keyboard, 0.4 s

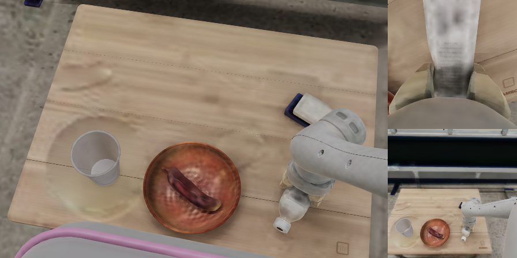R 236 1032 313, 1 100 0, 85 -1 -53, 68. Camera 1068, 0 91 41, 100 0 0

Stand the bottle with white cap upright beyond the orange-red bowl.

> r48 s1 x40
